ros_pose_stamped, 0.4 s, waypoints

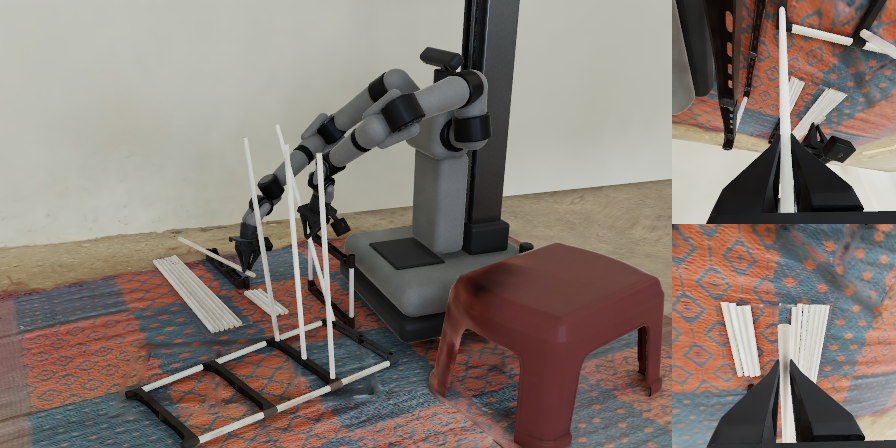R 519 -154 141, 17 17 -97, 96 21 20, 11. L 356 -62 259, 20 -33 -92, 87 50 0, 11. Camera 915 1701 966, -32 -88 -34, -94 34 0
right_pose: {position: {x: 0.5188, y: -0.1538, z: 0.1409}, orientation: {x: 0.617, y: 0.778, z: 0.119, w: 0.015}}
right_gripper: {position: 0.0109}
left_pose: {position: {x: 0.3559, y: -0.0624, z: 0.2594}, orientation: {x: 0.490, y: 0.849, z: -0.096, w: 0.172}}
left_gripper: {position: 0.0108}

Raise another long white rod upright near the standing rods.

right_gripper: {position: 0.0000}
left_pose: {position: {x: 0.3574, y: -0.0648, z: 0.2615}, orientation: {x: 0.489, y: 0.849, z: -0.096, w: 0.174}}
left_gripper: {position: 0.0000}
